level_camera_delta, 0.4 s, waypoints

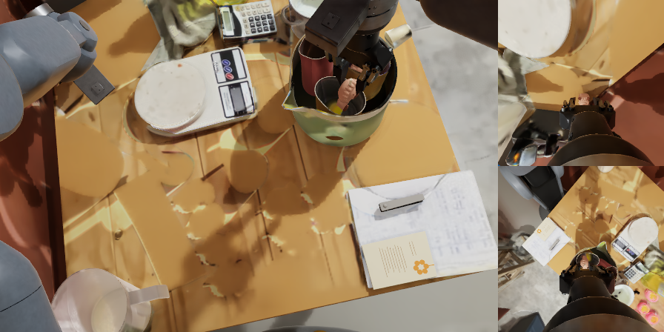R 67 689 362, -2 100 -2, -80 0 60, 25. L -463 827 518, -40 82 42, -72 0 -69, 57. Camera 856, -12 94 33, 99 13 0

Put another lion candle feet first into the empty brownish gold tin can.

R502548496499500500489 L496510507500500500482
